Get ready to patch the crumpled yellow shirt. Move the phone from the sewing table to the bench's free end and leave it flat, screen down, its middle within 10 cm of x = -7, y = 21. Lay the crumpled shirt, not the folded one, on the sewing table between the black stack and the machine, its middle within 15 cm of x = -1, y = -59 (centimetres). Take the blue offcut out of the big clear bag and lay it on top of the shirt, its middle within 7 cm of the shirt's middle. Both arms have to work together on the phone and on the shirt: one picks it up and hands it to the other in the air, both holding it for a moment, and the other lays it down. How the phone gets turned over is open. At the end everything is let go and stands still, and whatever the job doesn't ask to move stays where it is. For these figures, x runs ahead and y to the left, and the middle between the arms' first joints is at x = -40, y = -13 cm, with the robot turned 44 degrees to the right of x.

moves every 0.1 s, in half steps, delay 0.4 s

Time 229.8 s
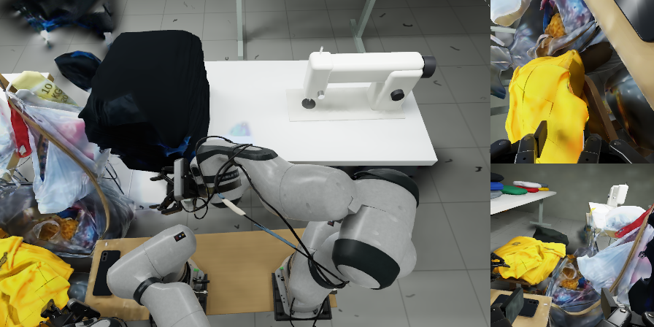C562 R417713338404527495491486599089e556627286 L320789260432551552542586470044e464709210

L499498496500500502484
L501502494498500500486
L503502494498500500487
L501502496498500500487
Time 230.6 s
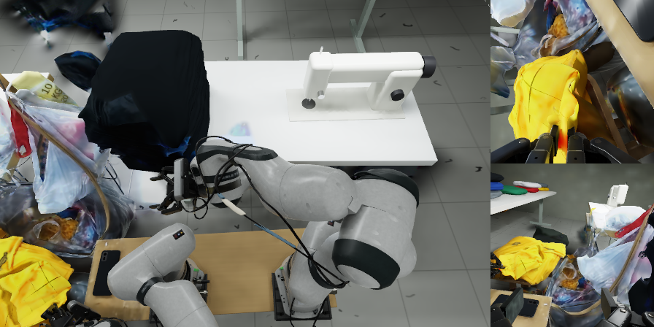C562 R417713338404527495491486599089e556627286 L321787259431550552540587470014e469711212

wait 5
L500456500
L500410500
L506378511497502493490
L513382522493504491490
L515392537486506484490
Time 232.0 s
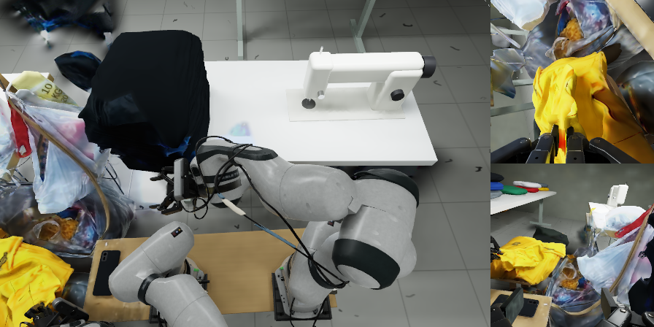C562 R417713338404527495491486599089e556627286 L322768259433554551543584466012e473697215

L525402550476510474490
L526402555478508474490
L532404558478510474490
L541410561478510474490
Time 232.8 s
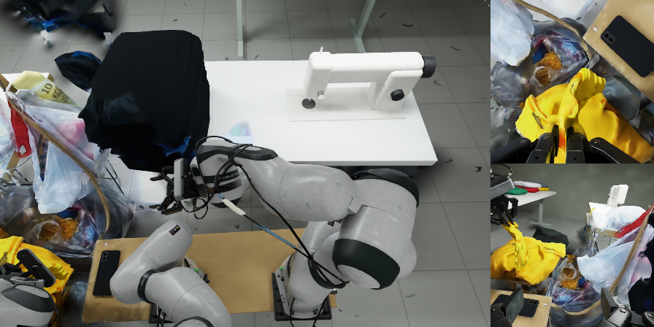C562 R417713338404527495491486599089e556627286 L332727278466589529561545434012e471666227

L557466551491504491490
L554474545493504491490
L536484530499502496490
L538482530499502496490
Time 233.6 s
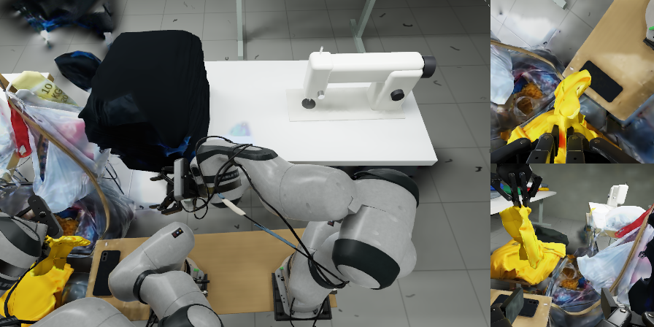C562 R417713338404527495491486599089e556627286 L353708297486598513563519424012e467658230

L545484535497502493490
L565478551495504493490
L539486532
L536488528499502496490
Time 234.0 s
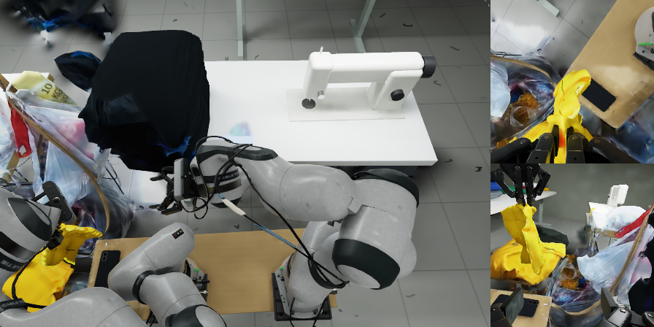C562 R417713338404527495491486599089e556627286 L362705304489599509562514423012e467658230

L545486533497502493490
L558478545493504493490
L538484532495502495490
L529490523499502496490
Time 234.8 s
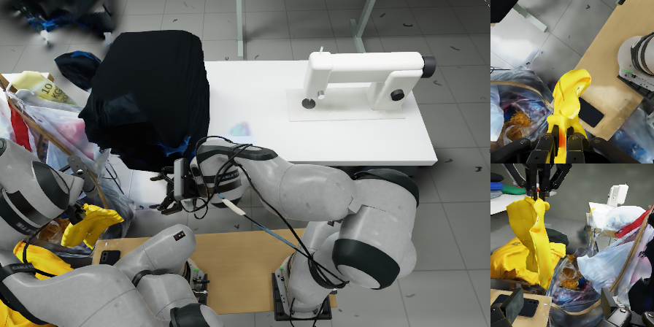C562 R417713338404527495491486599089e556627286 L379698316497600503561504421012e464655232

L518496515
L516496513498502498490
L514496512
L514496512
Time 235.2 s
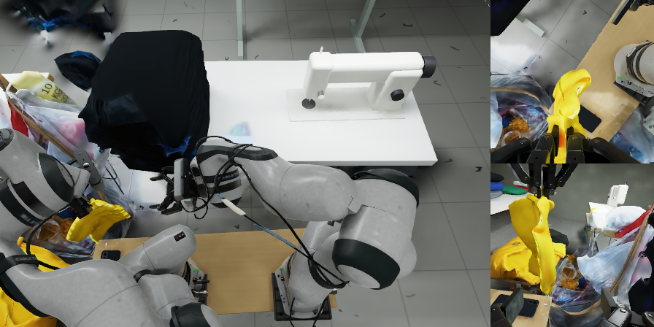C562 R417713338404527495491486599089e556627286 L384696320498600502560502420012e463654233

L516496513500500498490
L513498508
L507500505
L503500505
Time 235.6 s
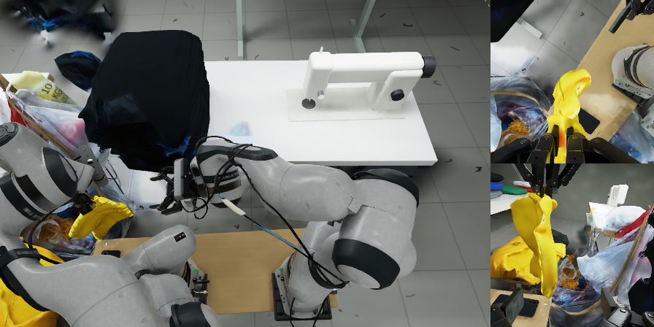C562 R417713338404527495491486599089e556627286 L386696321499600500560501420012e463653233

L503502505
L503502505
L503502505
L502502502
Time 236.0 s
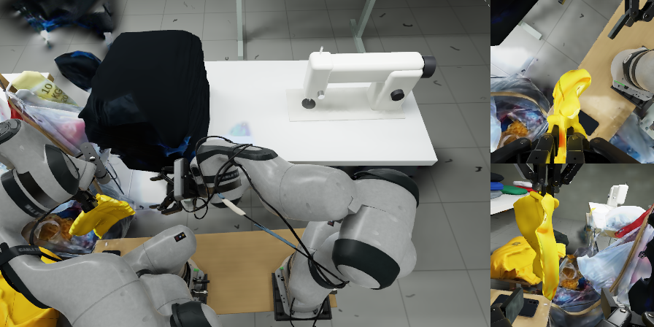C562 R417713338404527495491486599089e556627286 L387695322500600500560500420012e463652233

hold
hold
hold
hold
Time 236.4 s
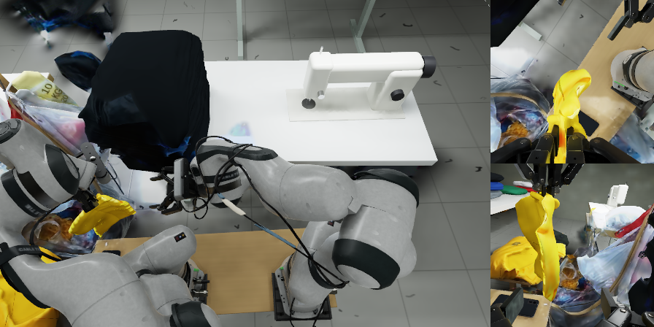C562 R417713338404527495491486599089e556627286 L388695323500600500560500420012e462652233

hold
R477498480
R456494461
R441494450
R440500466
R444504481
R450510486
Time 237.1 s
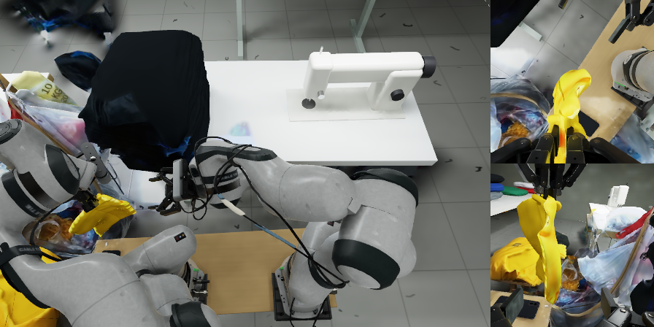C562 R415712335404527495491486599089e555627286 L388695323500600500560500420012e462652233

R467506491
R476504496e475500494
R478506501e475502494
R474510498
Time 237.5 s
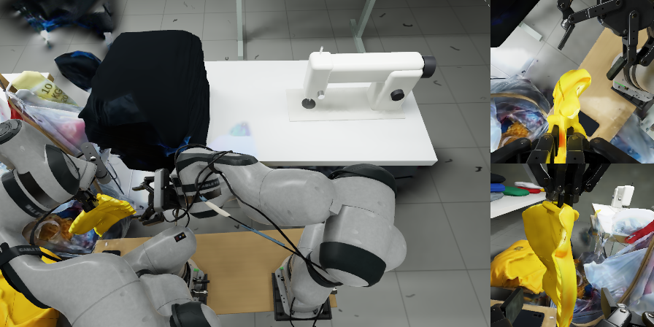C562 R405712328404527495491486599089e548626287 L388695323500600500560500420012e462653233

R478508501
R484502501
R484502500
R484506500
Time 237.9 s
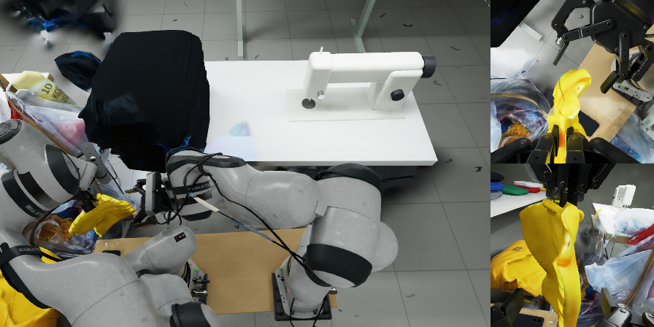C562 R398714327404527495491486599089e542626288 L388695323500600500560500420012e462653233

R484506500
R488504500
R492502501500502498460
R498502500500502498460
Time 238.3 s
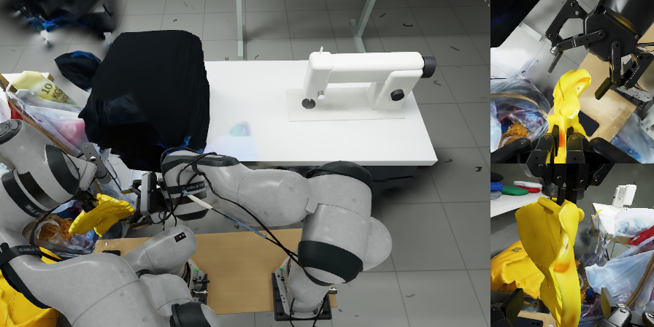C562 R395714327404527495491486599089e539626289 L388695323500600500560500420012e462653233

R498500498500502500460
R498500500500500502460
R500500500500500500460
R500502500500500500460
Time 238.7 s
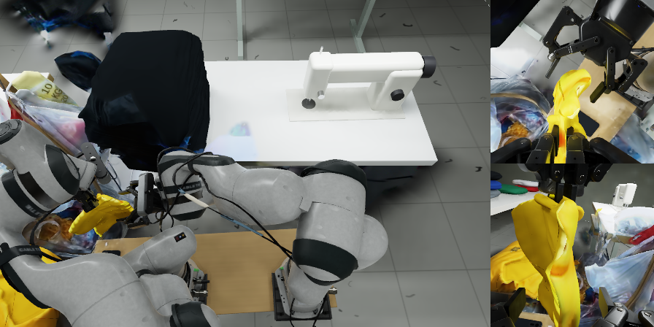C562 R393715327404528495491486599079e537627290 L388695323500600500560500420012e462653233

R500502500500500500460
R500500498500500500468
R500500498500500500474
R500500498500500500474
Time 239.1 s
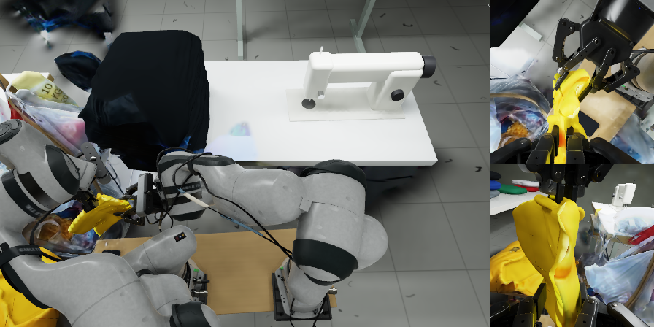C562 R393715327404528496491486599042e536627290 L388695323500600500560500420012e462653233

R500502498500500500474
hold
hold
hold
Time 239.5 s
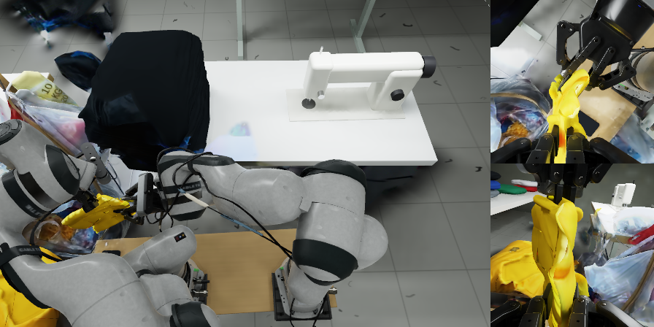C562 R393715327404528496492486599025e537627290 L388695323500600500560500420012e462653233

hold
hold
hold
hold
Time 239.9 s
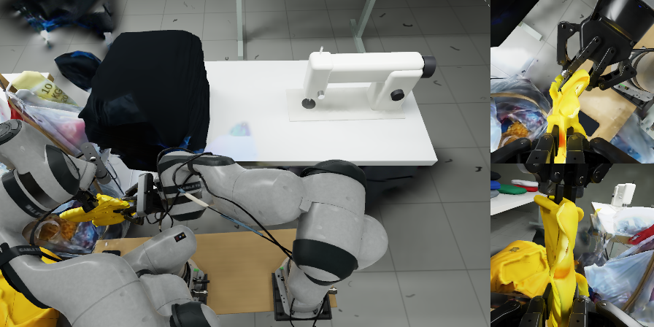C562 R393715327404527496492486599025e537627290 L388695323500600500560500420012e462653233

hold
hold
hold
hold
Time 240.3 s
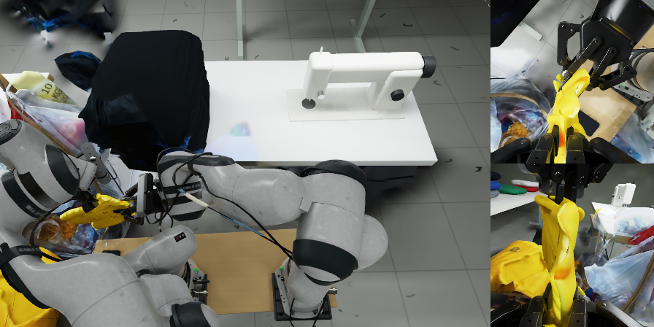C562 R393715327404527496492486599025e537627290 L388695323500600500560500420012e462653233

hold
hold
hold
hold
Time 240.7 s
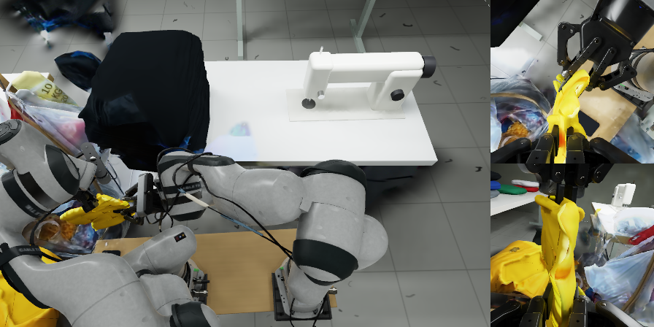C562 R393715327404527496492486599025e537627290 L388695323500600500560500420012e462653233

hold
hold
hold
hold
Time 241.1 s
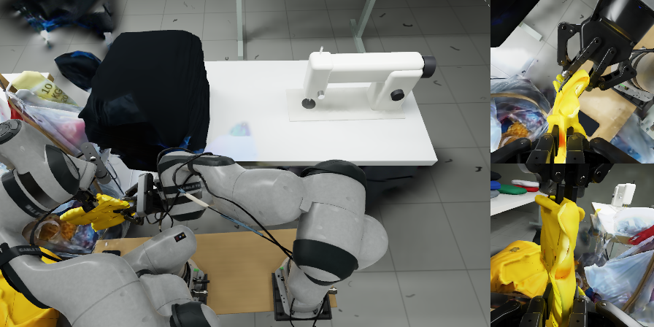C562 R393715327404527496492486599025e537627290 L388695323500600500560500420012e462653233

hold
hold
hold
hold
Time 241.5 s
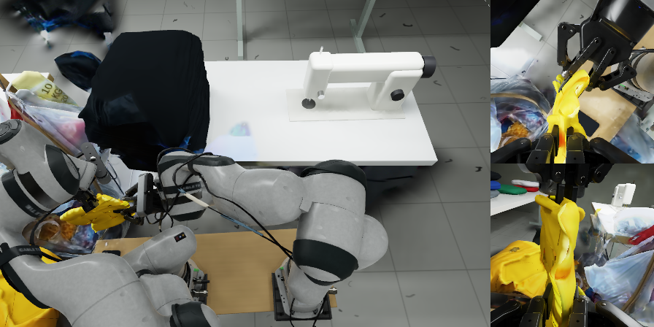C562 R393715327404527496492486599025e537627290 L388695323500600500560500420012e462653233

hold
hold
hold
hold
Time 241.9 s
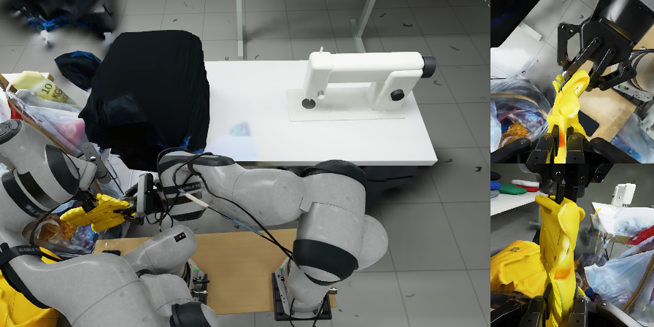C562 R393715327404527496492486599025e537627290 L388695323500600500560500420012e462653233

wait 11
L500500500500500500538
L500500500500500500538
L500500500500500500537
R497494504 L498504498498500500527
R497494504 L496504499498500500518
R499498504 L496502499500500500508
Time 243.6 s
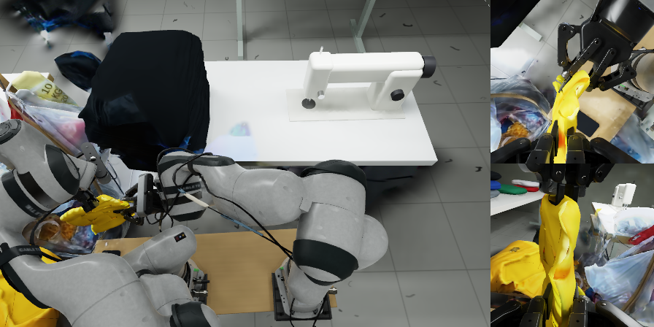C562 R393715326404528496491486599024e537627290 L388695323500600501560500420018e462652233

R502498502
hold
hold
hold
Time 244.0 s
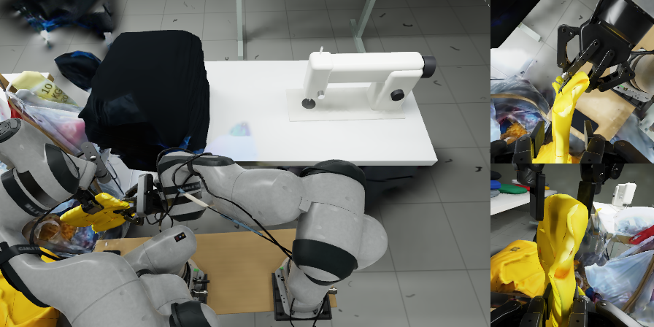C562 R393715327404528496492486599024e536627290 L388695323501600500560500420050e462652234

hold
hold
hold
L470496495500490500500
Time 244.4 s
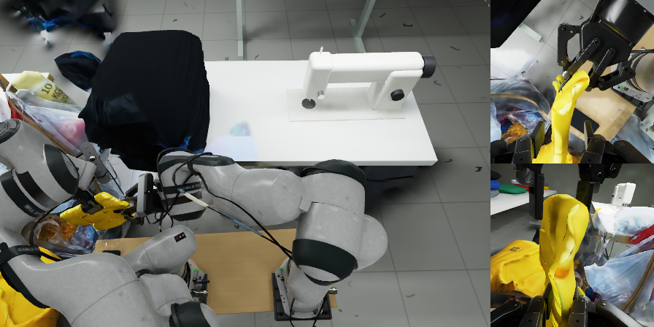C562 R393715327404528496492486599024e536627290 L388695323501600500560500420050e462652233

L443490491498480500500
L423486490498476500500
L452490497498486500500
L456500497500480500500
L444508493500470500500
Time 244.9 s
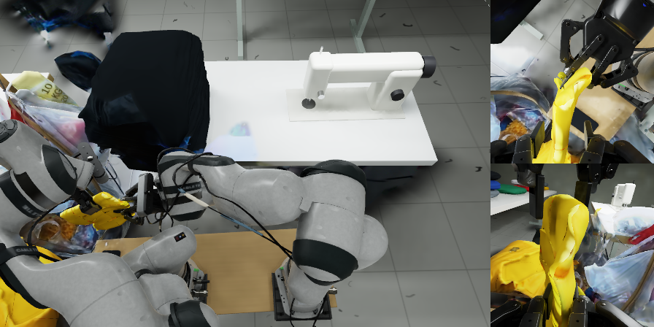C562 R393715327404528496492486599024e537627290 L385695322500600501563500423050e462651234

L448508496500478500500
R527496508503500496490 L457516503500478500500
R556490517504502490490 L461522502500468502500
R552488514503502492490 L464524498500476500500
